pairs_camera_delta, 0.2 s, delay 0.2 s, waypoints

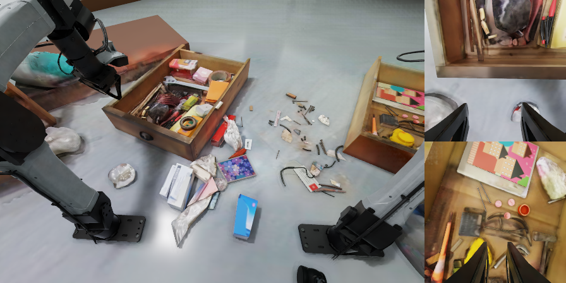R 712 -174 536, 38 22 90, 92 4 -40, 20. L -316 -152 541, 4 43 90, 89 39 -22, 52. Camera 557, -4 -60 -80

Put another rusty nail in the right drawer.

R: position x=+0 y=+3 z=+1 rotation rx=-0.7 ry=+0.1 rz=+0.3 grip=+1 | L: position x=+0 y=+0 z=+0 rotation rx=-0.2 ry=-0.1 rz=+0.1
